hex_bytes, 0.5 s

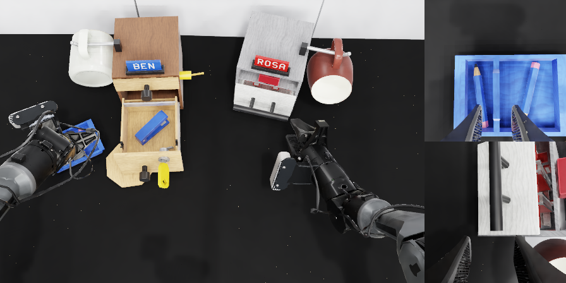R 166 820 380, -31 41 86, 14 -87 46, 34. L -299 836 346, -20 91 37, 89 1 46, 24. Camera 884, 0 92 40, 100 0 0

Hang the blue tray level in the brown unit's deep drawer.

800800800800800800A9E7F980689D800800800C60
